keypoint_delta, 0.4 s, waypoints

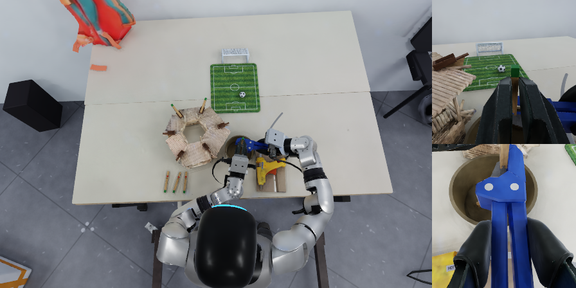R 151 925 308, -79 59 17, 20 -1 98, 28. L 88 879 305, 18 -4 98, 98 1 -17, 6. Camera 998, 0 95 32, 100 0 0

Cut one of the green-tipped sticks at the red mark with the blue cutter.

R500501500505499526493500472 L500484499494501502507502500
